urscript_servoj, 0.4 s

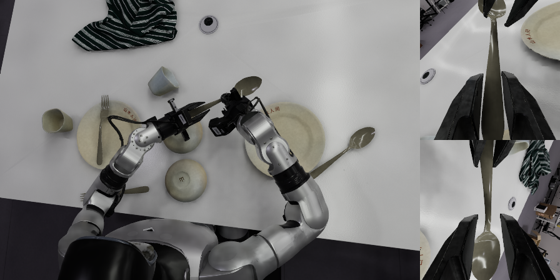R joints -34 -52 26 -10 -23 -3 61, 353 -104 130, 54 46 -70, 58 40 71, 21. L joints -29 19 -34 -9 -5 36 -27, 343 -44 102, 54 -74 -40, -84 -44 -32, 16. Camera 145 -202 850, 15 18 -97, 4 -98 -18
servoj([-0.6000, -0.9058, 0.4476, -0.1694, -0.3993, -0.0449, 1.0615]) # right
rq_move(185) # right
servoj([-0.5119, 0.3363, -0.5875, -0.1603, -0.0869, 0.6246, -0.4773]) # left
rq_move(202) # left

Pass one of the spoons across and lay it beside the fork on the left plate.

servoj([-0.4601, -0.9687, 0.2839, -0.4453, -0.1022, 0.3085, 1.2736]) # right
rq_move(168) # right
servoj([-0.4975, 0.3853, -0.5183, -0.1991, -0.1181, 0.6606, -0.5040]) # left
rq_move(255) # left
